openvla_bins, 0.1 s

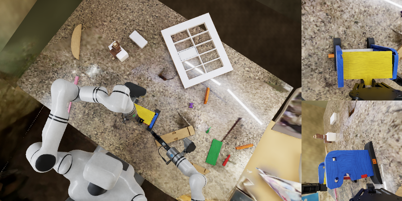R 11 169 1094, -61 -55 57, 36 45 82, 3. L -68 102 1015, 10 35 93, 88 40 -25, 22. Camera 1163, 1 -11 -99

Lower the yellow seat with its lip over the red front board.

128 128 128 128 128 128 16 128 128 130 130 124 128 0
